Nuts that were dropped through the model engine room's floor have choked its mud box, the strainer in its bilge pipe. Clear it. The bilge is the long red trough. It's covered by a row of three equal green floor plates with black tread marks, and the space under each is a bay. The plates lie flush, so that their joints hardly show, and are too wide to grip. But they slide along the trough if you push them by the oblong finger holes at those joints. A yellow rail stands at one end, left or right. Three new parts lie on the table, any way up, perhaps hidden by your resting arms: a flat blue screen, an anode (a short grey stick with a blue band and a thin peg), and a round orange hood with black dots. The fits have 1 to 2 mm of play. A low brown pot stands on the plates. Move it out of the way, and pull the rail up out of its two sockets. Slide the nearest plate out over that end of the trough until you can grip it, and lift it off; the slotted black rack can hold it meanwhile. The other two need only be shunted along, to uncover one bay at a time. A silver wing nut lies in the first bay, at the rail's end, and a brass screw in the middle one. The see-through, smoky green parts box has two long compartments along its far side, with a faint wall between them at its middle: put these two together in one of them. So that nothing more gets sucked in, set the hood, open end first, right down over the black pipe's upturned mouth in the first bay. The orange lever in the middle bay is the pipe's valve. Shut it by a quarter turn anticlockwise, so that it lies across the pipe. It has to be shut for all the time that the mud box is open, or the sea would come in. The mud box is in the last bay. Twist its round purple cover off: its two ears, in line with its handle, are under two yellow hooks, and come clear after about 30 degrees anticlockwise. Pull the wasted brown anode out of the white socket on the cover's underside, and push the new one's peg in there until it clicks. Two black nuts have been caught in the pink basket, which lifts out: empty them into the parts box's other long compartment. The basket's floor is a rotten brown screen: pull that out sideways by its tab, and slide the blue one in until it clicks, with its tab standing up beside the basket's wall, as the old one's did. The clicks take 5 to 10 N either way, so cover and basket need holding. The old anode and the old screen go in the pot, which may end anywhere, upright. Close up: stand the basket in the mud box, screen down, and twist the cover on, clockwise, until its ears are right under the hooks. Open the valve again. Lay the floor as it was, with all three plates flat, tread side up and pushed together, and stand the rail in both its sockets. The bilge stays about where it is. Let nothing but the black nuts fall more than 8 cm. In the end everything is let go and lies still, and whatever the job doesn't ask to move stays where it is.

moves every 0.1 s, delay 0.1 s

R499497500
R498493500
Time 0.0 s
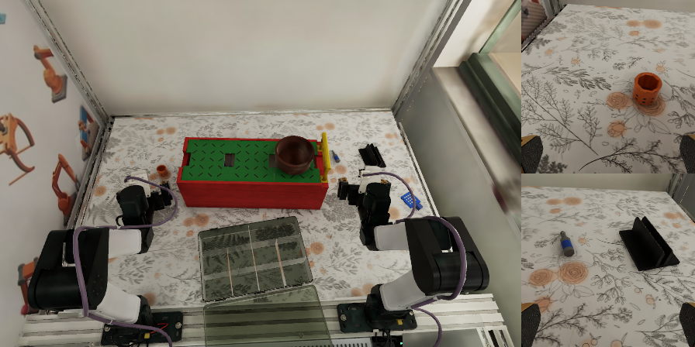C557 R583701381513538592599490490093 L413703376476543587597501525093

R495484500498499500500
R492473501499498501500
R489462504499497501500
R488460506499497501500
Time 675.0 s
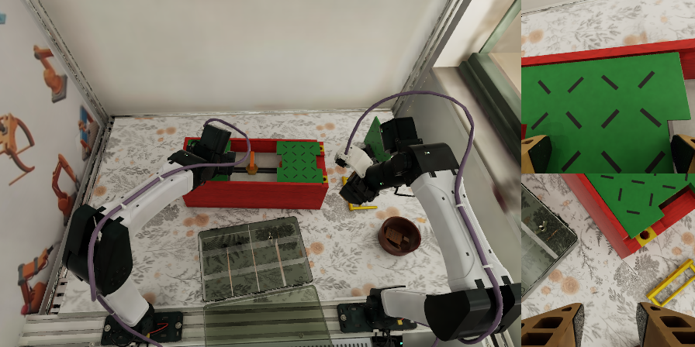C557 R555662351461588528560500580035 L465680388491571570599515497092

L506500501
L506500501
L506500501
L507496501
L507492501
L509482502
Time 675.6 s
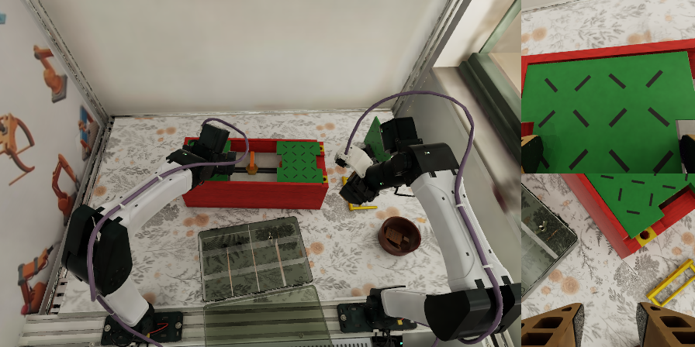C557 R555662351461588528560500580035 L464680388490572569599516498092

L513474503500500500500
L521467505500500498500
L527465509500499495500
L535474508498498493500
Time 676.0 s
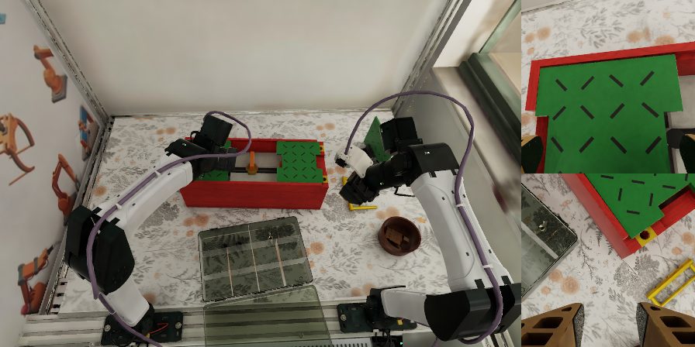C557 R555662351461588528560500580035 L467672387490575566598517496092

L541483506495497491500
L547494504492497490460
L551501503490497488460
L550509502489497488467
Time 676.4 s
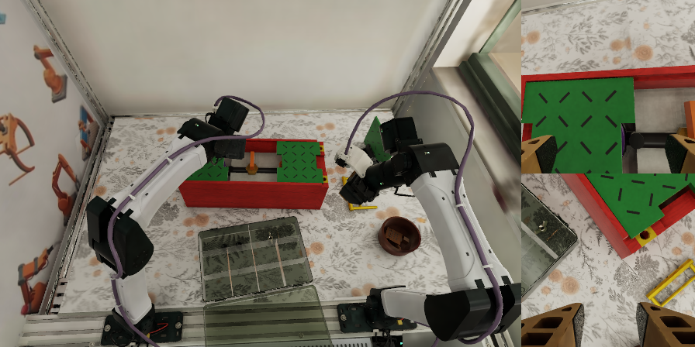C557 R555662351461588528560500580035 L478667389492580560599512497053

L545512500490497488487
L540513499491498489493
L531510500494498491500
L529508502496499492500
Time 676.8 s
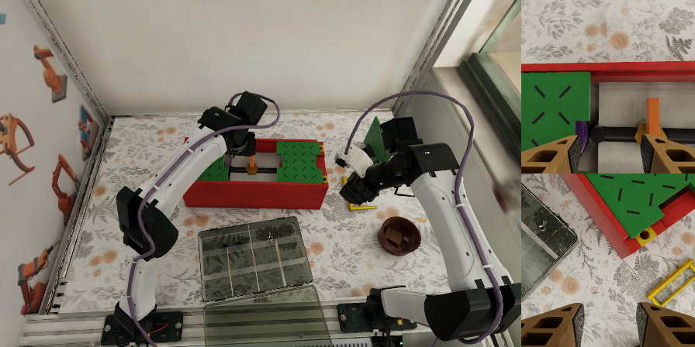C557 R555662351461588528560500580035 L486670389495586552600506499041

L527508503497499493500
L528508504497499493500
L527509504498500493500
L525509503498500494500
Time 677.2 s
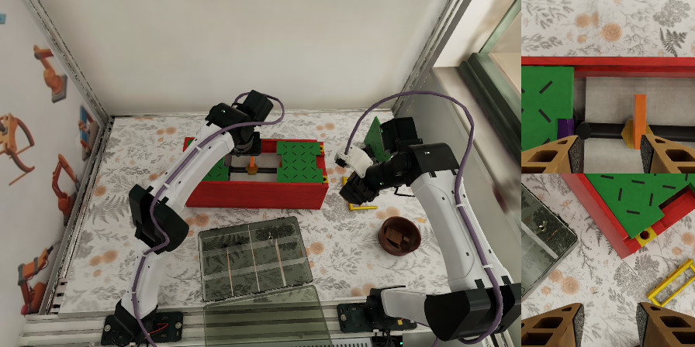C557 R555662351461588528560500580035 L489672389496588547600504500040

L522509503497500495500
L523509505497500496500
L521509504497500496500
L517510501497500497500
